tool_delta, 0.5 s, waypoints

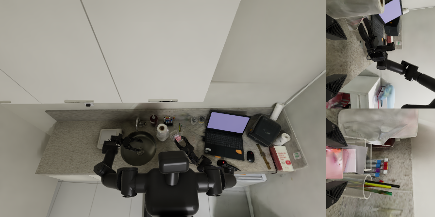R 139 1402 556, -50 15 85, 86 0 50, 64. L -197 1300 444, 97 17 -20, -20 0 -98, 64. Camera 1460, -1 84 54, 100 1 0

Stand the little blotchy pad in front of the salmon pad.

R522501485500500500501 L500500500500500500501
